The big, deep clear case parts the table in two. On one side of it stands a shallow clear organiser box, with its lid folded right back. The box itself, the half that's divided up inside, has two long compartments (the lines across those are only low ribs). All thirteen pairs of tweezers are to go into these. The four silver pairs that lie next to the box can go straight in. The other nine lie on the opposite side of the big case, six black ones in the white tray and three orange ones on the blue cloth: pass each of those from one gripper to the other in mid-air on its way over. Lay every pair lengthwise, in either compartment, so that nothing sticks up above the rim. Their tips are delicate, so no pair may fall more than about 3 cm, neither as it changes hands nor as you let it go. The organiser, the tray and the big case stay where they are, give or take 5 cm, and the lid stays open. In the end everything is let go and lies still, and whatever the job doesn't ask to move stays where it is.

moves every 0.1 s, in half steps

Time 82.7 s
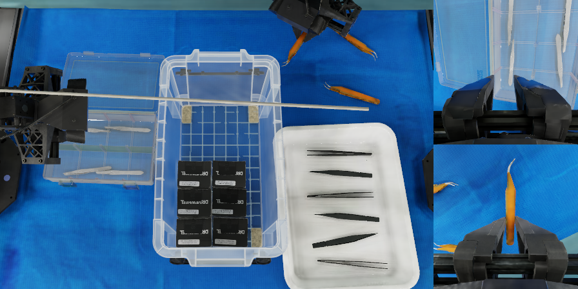C573 R537681356490597480417503556010 L436674314528592527498529404032

R500386488497538498491 L538406500542504500517
R494386482497538498491 L546410505545502500500
R487388475496540500491 L554416508548502499500
R481390470494540499491 L560422509548502499500
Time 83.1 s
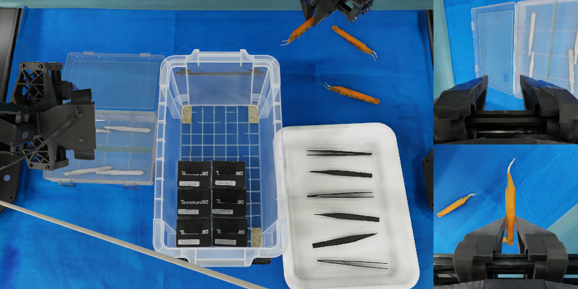C573 R537663353488597479436508576010 L444659314528582550498553415041

R472394459494536499491 L567424509548502499500
R466398453496536500491 L570426508546500498500
R457404448496536500491 L575430509546500498500
R454408445496536500491 L577432508547500496500
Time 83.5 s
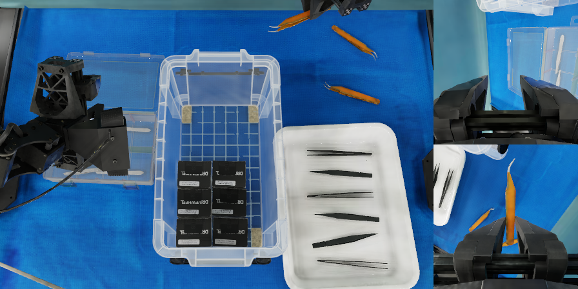C573 R532647346485597479458513590010 L456647315529565570497574433041

R449420445496532500491 L575438509544500497500
R449430445497530501491 L570444508542498498500
R458444455499524502491 L557454507531498496500
R452452456499524502491 L557458507532500494500
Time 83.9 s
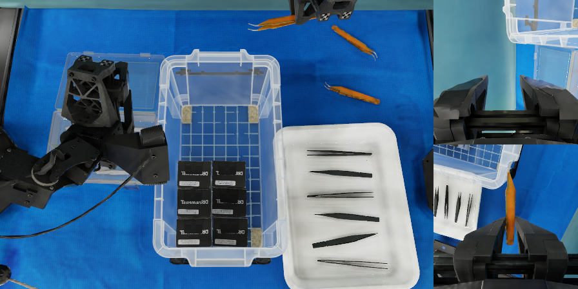C573 R524637337483596479476517596010 L467639316529548583496587450041

R443454455496526502491 L560456509535500493500
R448462458496522502491 L555460506529500495500
R443476460496520500491 L557462507529500495500
R438486466497522498491 L556462509531498496500
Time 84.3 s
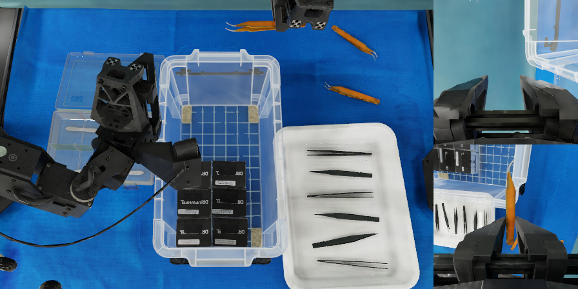C573 R516631330480596480492519598010 L477634317530533590496594467041

R438490466496520500491 L552464511529498495500
R457494478497512501491 L533472511520498494500
R465496488 L528476512511498493500
R466498493 L528478515506496494500
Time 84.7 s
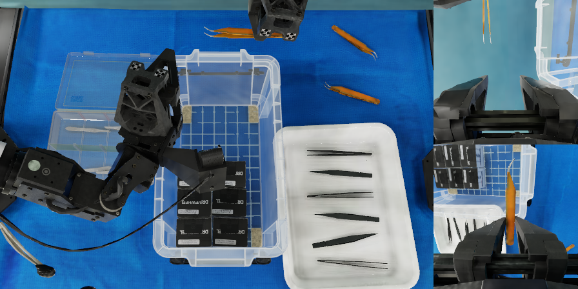C573 R509630327479596480500521598010 L484632318531524592497597476041

R465498492 L528478515506496494500
R469498490 L524478515505496496500
R472498492502500501491 L519480514505498496500
R475498494 L516480512505498496500
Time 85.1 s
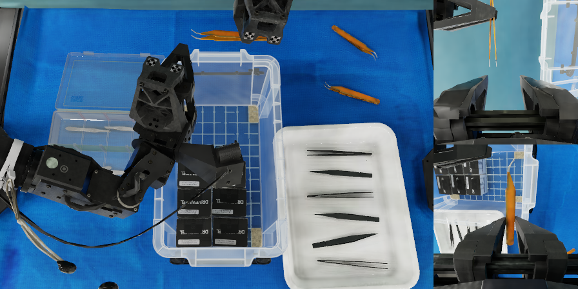C573 R505630326479596480500521598010 L488631319531522593497597478041

R477498495 L515482514503498495500
R479500496 L515484514
R478498498 L515484514
R482500498 L509484512
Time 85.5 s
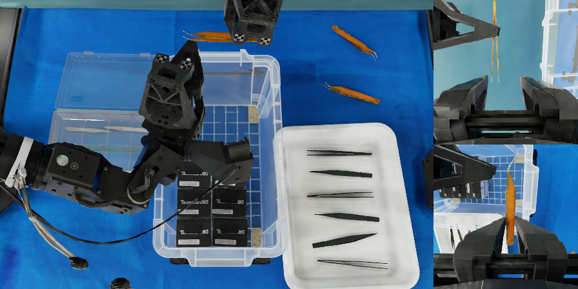C573 R502630325479596480500520598010 L491631320531522593497598478041

R488500497 L504484509
R493498500 L499484509
R494498499 L500484507
R494498499 L499484509
R494498499 L499484509
R494498499 L499484509
R494498499 L497484508
R494500499 L497482508
R494498499 L497484508
R494498499 L499484509
R494500499 L497482508
R494500499 L497484508
R496500500 L499484509
R494500499 L497484508
R494500499 L497484508
R493500500 L501480517
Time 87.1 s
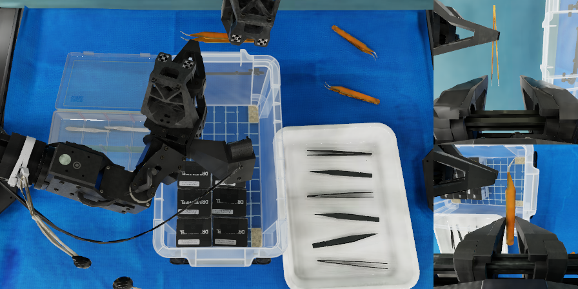C573 R501630325479596480500520598010 L491631320531522593497598478041

R494500499 L505478526
R496500500 L505476534502496497500
L503478533
R497500498 L504480528503498495500
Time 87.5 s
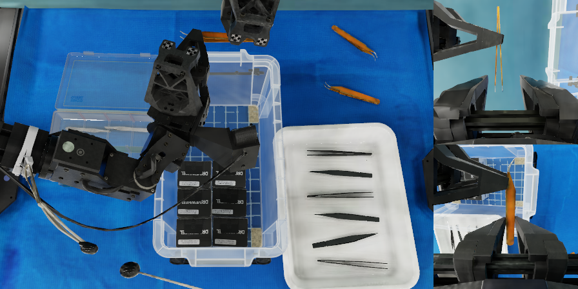C573 R501630325479596480500520598010 L492630324531522593497597478041

R496500500 L503480525503498495500
L502480520
R496500500 L502482520503498495488
R496500500 L503482521503498495488
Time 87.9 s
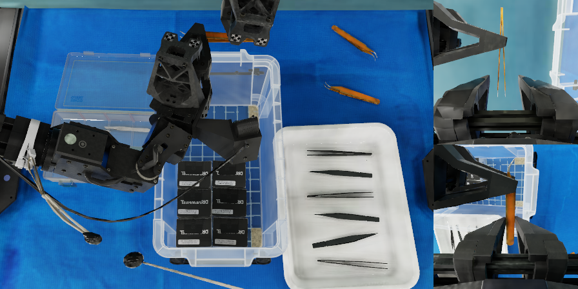C573 R501630325479596480500520598010 L493629326531522593497598478037

R496500500 L501482522502498497493
R497500498 L499484516502496497469
R497500498 L500482512503496495470
R496500500 L499484509502498497484
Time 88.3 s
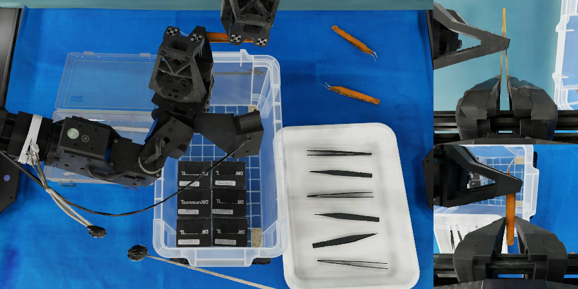C573 R501630325479596480500520598010 L494629328531521593497598479008

L497484508500498496493
R496500500 L497484508500498496493
R496500500 L497484508501498494493
R496500500 L497486508
R495500497 L497486508
R495500497 L496484507
R496500500 L496486507
R496500500 L496486507
R495500497 L497486508
R496500500 L496486507
R495500497 L496486507
R496500500 L496486507
R496500500 L496486507
R496500500 L496486507
R496500500 L499486506
R497498498 L499486506
R495500497499500502514 L497486505
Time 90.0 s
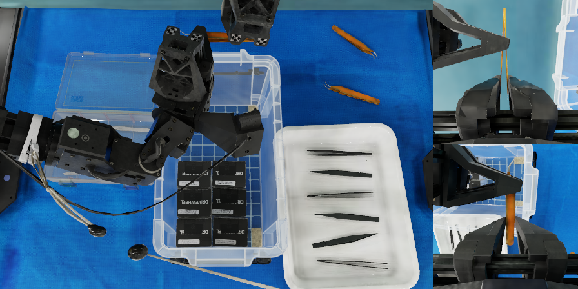C573 R501630325479596481500520598010 L494629328531521593498598478008

R495500497499500502512 L497486505
R496500500499502502509 L497488505
L497494501
L497494501
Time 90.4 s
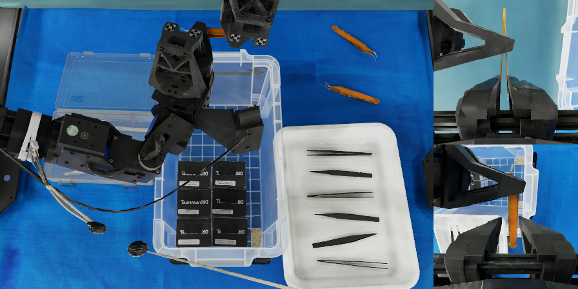C573 R501630325479596480501520598021 L494628329531520593499598479008

L498496499
R507492497500500500506 L483494501
R518486497500500500506 L468496499
R540484499 L443500490494498501493
R558478501 L426504482491500504493
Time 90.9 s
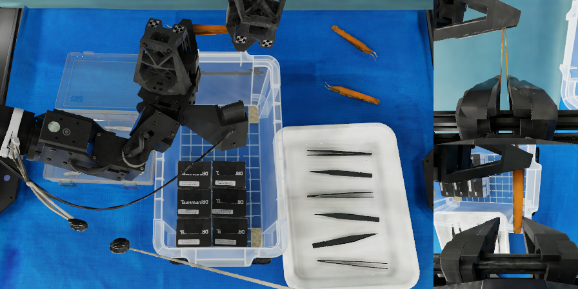C573 R504629324480596480501521598027 L487627329530521593500598478008

R559478504 L429506477489500503493
R565496510503506502500 L434512466479502503493
R573518508506508501500 L434520459470502503493
R563520509506508501500 L447518460474504505493
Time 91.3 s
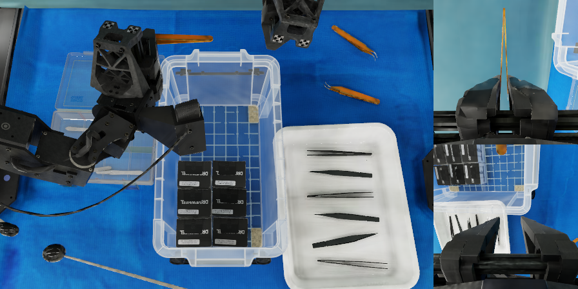C573 R515630325479596482504519598027 L476627325530532590502594466008

R563526509507508500500 L447524460472504506493
R567538509507510500500 L443530455468504506493
R559534511507508500500 L452528460472504506493
R561536512507508500500 L453532459470504507493
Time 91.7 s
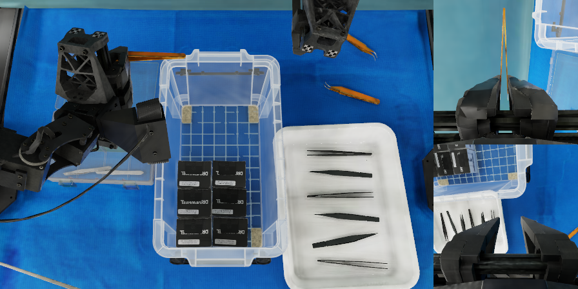C573 R525635326478597487509516598027 L466630320530547583502587450008

R566542511508510498500 L448536456467504508493
R557538510506508499500 L455532458472504506493
R557540510506508499500 L454538457472506506493
R562548510507510497500 L449544454469506509493
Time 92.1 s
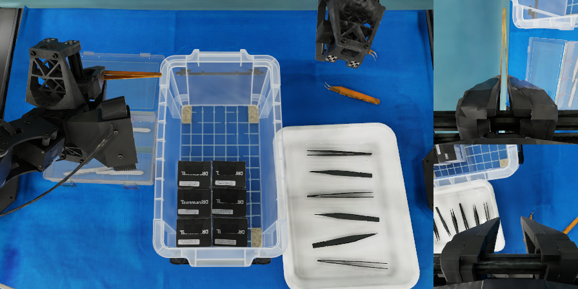C573 R535642327478597491514512598027 L458634314530561573502576435008

R553544509507508497500 L457540459471506508493
R556546509507508497500 L457544459471506508493
R561554508507510497500 L452550456469506509493
R552548507506508499500 L460546459473506509493
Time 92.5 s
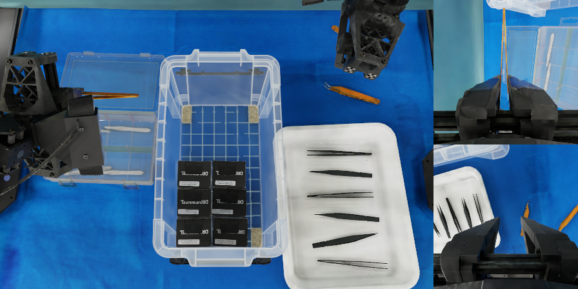C573 R544649328478597496520508598027 L450639309530574560502563422008

R553550509504508498500 L462552460471506508493
R559558508507508497500 L460562459467508508493
R551552508505508496500 L466556464472508506493
R550554507505508496500 L468562468471506508493
